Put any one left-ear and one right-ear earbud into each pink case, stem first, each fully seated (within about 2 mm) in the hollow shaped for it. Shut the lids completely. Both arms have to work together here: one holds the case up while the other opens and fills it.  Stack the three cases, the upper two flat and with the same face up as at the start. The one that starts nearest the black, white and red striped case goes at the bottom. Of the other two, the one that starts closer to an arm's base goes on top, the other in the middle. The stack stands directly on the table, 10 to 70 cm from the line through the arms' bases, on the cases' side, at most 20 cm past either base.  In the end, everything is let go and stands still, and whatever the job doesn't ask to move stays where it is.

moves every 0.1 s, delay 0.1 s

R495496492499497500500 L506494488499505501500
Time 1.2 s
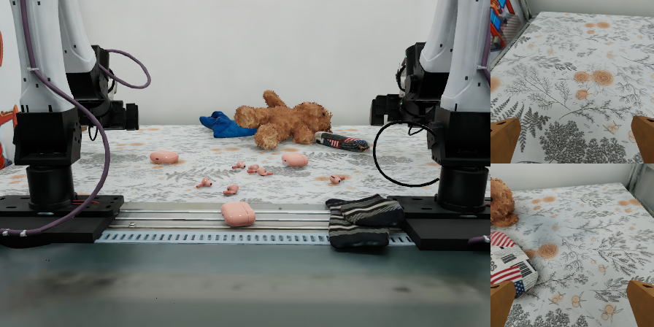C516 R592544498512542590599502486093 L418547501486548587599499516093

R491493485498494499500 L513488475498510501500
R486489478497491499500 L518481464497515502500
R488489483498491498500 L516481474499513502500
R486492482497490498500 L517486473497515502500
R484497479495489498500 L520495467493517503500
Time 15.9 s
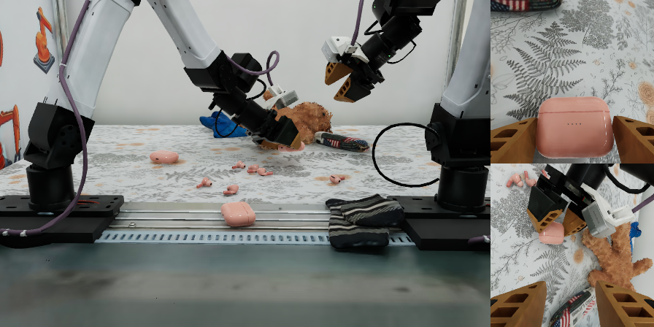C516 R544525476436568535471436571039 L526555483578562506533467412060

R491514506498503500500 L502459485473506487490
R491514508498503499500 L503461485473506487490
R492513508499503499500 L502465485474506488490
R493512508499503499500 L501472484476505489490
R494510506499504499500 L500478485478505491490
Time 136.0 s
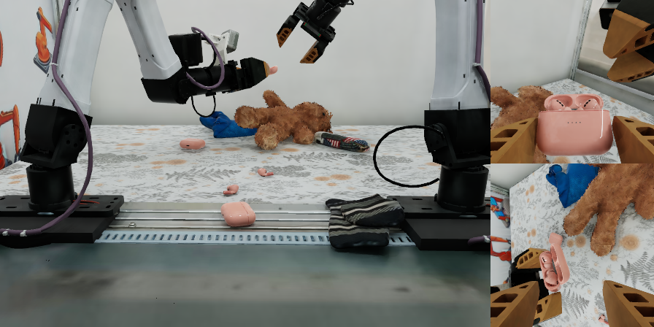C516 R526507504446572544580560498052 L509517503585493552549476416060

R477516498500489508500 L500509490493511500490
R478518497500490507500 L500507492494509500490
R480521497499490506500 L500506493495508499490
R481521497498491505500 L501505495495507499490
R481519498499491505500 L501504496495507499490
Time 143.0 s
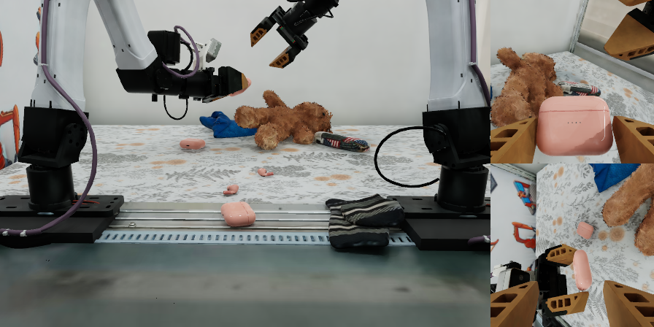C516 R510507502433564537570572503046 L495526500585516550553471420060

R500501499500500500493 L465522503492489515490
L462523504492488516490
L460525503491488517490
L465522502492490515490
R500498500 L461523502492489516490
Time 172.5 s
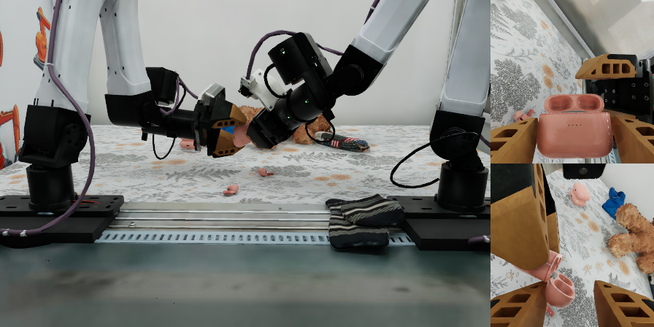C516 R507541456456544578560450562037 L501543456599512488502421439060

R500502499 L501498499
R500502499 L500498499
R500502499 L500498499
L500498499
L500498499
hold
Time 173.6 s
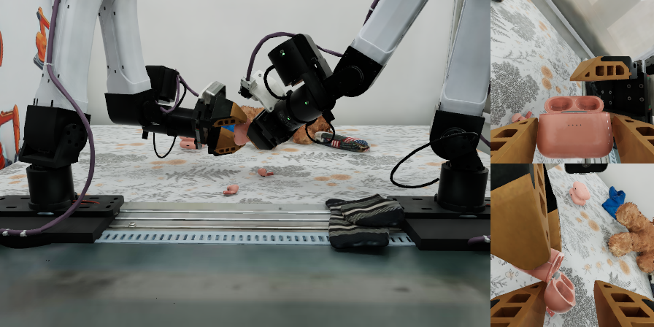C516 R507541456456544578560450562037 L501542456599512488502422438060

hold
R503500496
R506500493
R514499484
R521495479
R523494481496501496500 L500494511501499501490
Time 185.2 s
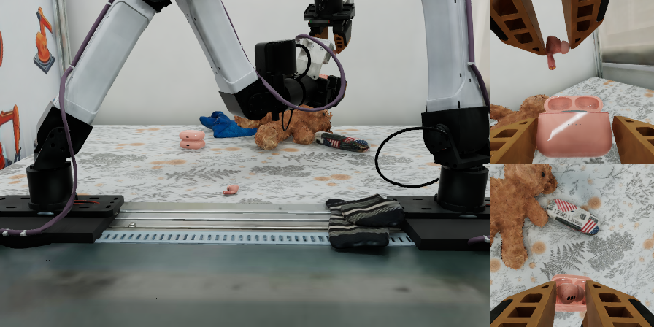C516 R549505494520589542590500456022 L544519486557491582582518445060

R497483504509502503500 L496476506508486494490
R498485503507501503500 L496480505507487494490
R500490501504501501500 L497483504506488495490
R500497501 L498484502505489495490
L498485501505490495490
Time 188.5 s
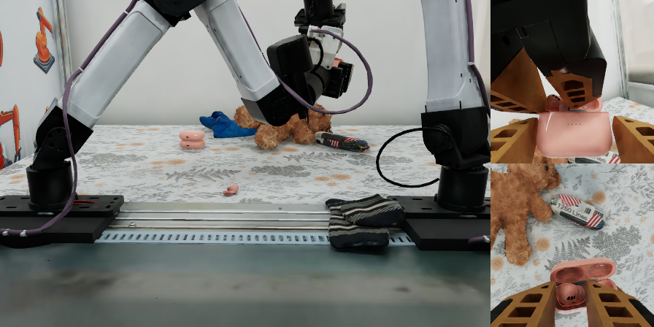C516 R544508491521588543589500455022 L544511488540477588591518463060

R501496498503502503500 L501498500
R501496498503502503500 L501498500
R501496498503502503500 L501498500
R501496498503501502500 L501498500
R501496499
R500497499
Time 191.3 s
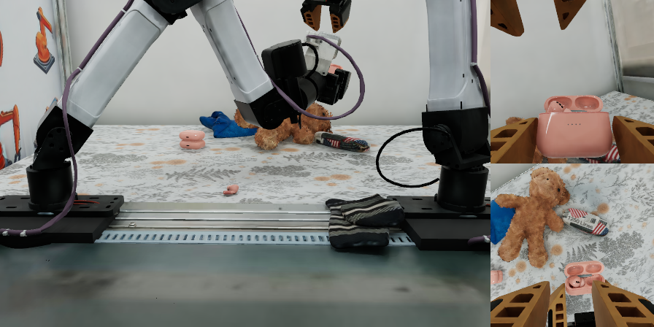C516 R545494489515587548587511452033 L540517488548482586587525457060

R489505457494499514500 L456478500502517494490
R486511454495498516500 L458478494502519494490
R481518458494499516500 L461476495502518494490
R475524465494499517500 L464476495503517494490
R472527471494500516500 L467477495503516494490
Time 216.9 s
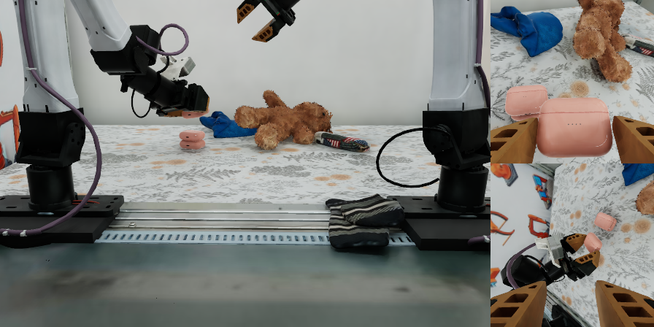C516 R501494492430561538568572509039 L469540502553554565583482447060

R503498496501497500500 L478500516501492512490
R503499496500497500500 L482502516500492511490
R503498496501497500500 L486503516500493510490
R503500496500497500500 L488502517500494509490
R503501496500497499500 L489500516500494508490
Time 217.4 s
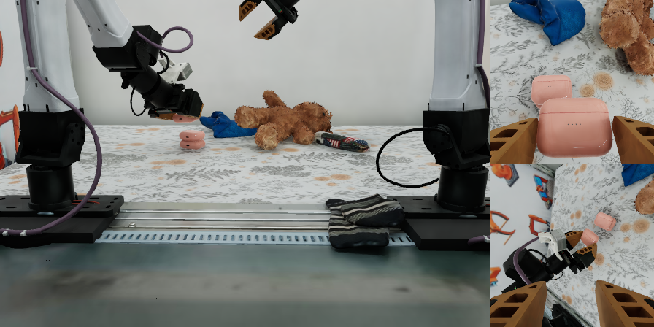C516 R502492492430560538568573510039 L464543504543562566588488454060

R503501496500497499500 L492498516500495508490
R503502496500497499500 L493498515500495508490
R503501497500497500500 L495498513501496507490
R503501497501497500500 L496497510501498505490
R502502498500496499500 L497495509502499504490
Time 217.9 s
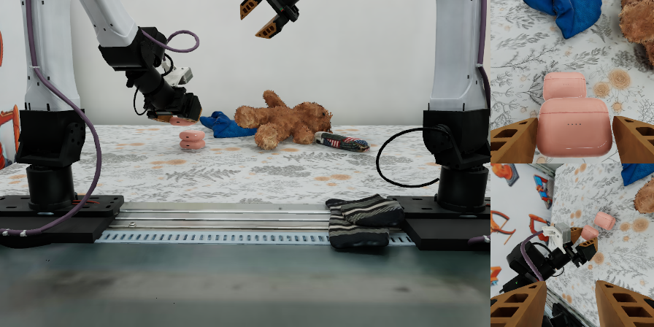C516 R503492491430560538568573510039 L462546506535566566591493459060

R501503498500496499500 L498492509503499503490
R501504498500496499500 L499490510503500502490
R501503499500497500500 L499490509503500502490
R500503499 L500490509503500502490
R500503499 L499492507503500502490
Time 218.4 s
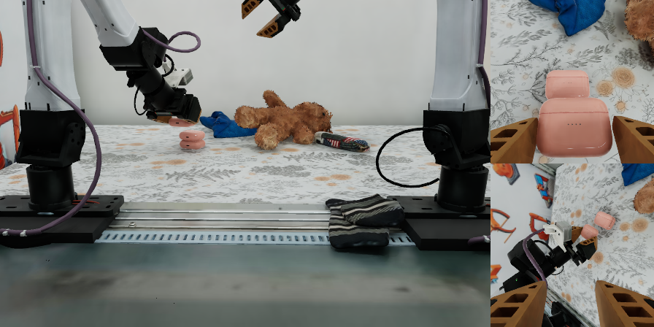C516 R503492491429560537568573511039 L462544508533566567591495459060

R499503499 L499496504
R500504499
R500504500
R500504500
R500503500
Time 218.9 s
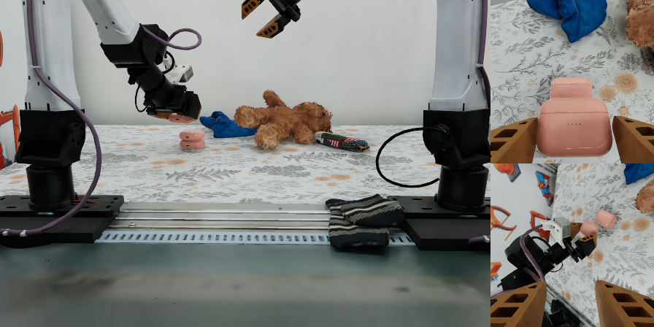C516 R503492490429560536568573512039 L461544508533566568591497459060

hold
hold
hold
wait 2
L504502512501500499490
L508503522
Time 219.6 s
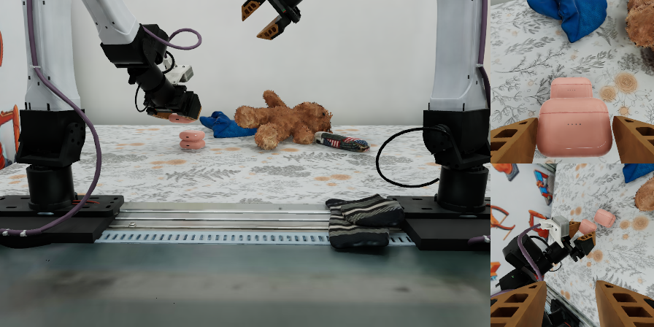C516 R503493490429561536568572512039 L462544509533566568591497459060

L508503524
L509501522
L508500519503500498490
L509500518503500498490
L506499513503499498490
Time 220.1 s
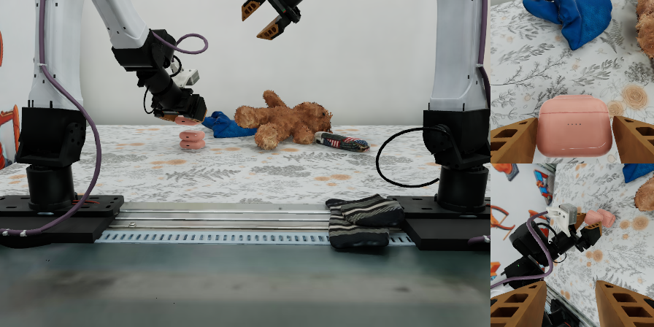C516 R503493490429561536568572512039 L464547517532567567591497459060

L504500509503499498490
L502500506503499498490
L502500506503499498490
L501502505503499498490
L501503505503499498490
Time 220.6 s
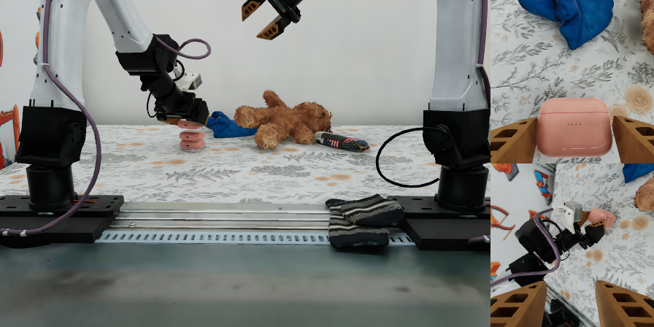C516 R503493490429561536568572512039 L465550518533567566591497459060

L501503505504499498490
L501505504503499498490
L500504502503499498516
L500503501502499498516
L500502500502499498512
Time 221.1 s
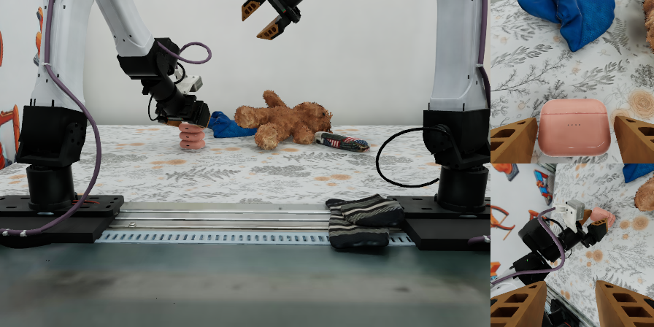C516 R503493490429561536568572512039 L466550520533566568591497459075

L499504498
L499505497
L499506496
L499507495
L499507495
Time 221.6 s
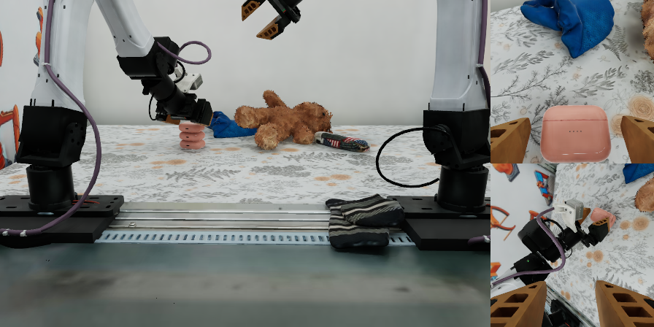C516 R503493490429561536568572512039 L466550520533564569591498459075

L499505497
L500502499
hold
hold
L497496497
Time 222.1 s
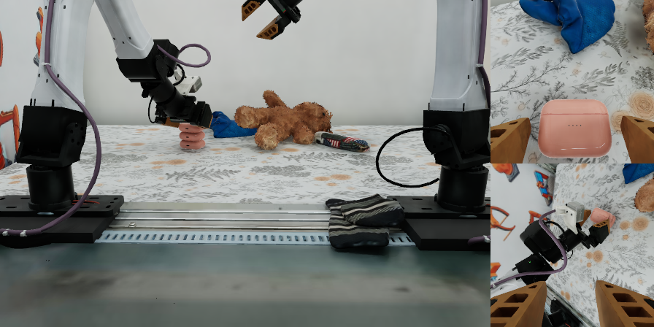C516 R503493491429561536568572512039 L466551520533564569591497459075

L495490496
L492473489
L489454483
L487436476
L486425473
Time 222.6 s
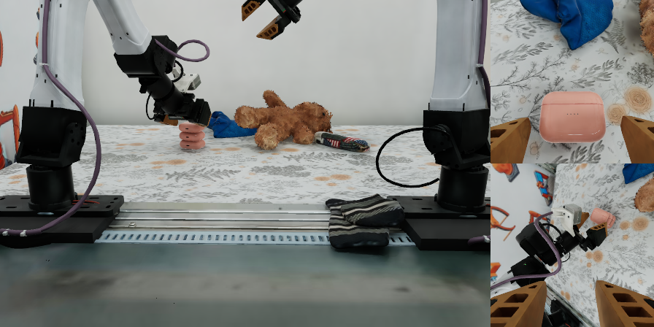C516 R503493491429561536568572512039 L465543516533565569591496459075

L488447479
L490473486497499501500
L493489494496499502500
L494491497
L495486501
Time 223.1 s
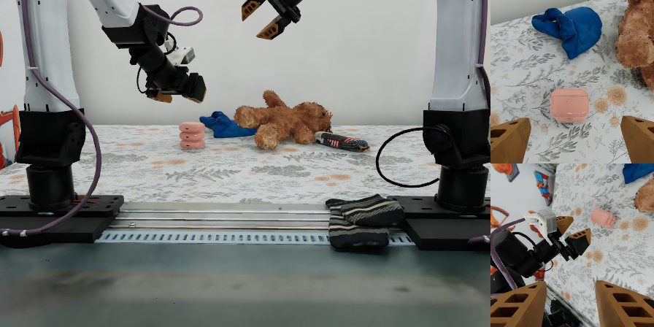C516 R503493491429561536568572512039 L463534510533566568591496459075

L496483503
L496483503
L497486502
L498490500
L499492500
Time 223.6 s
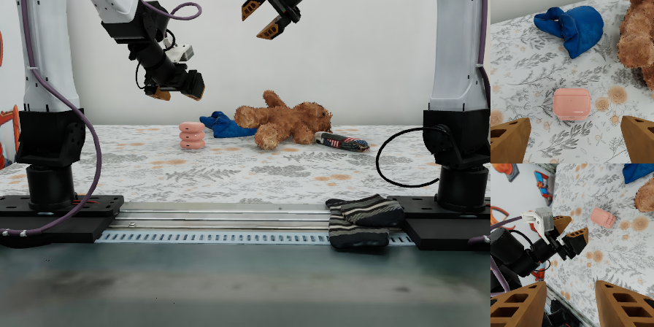C516 R503493491429561536568572512039 L462532511533566567592496460075

L500494501
L500497501
hold
hold
hold
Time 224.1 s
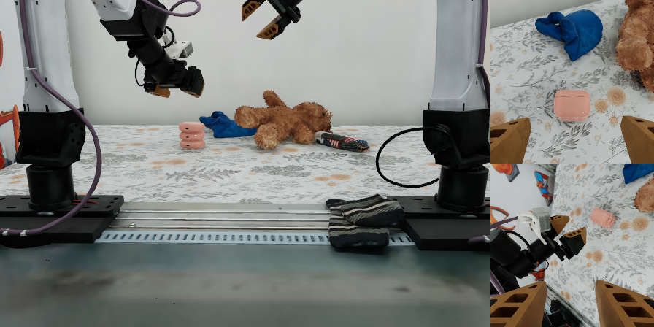C516 R503493491429561536568572512039 L462530511533565568592496460075

hold
hold
hold
hold
hold
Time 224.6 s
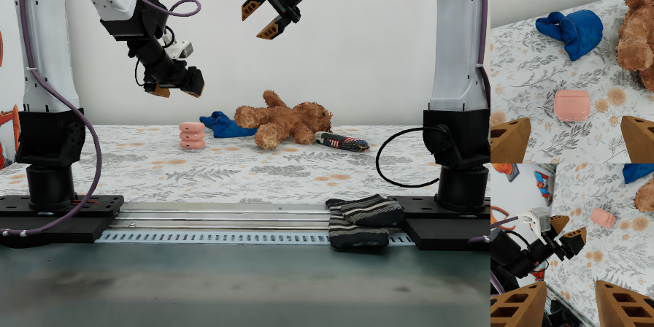C516 R503493491429561536568572512039 L462530511533565568592496460075

hold
hold
hold
hold
hold
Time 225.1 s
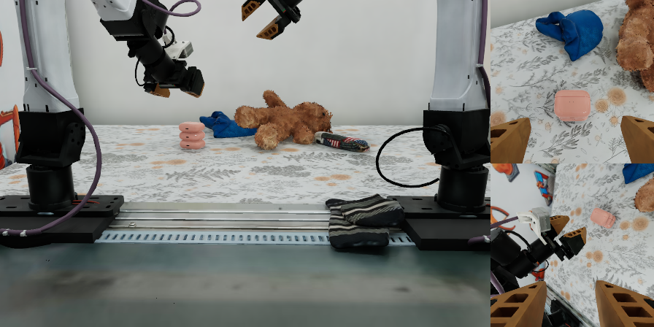C516 R503493491429561536568572512039 L462530511533565568592496460075

done
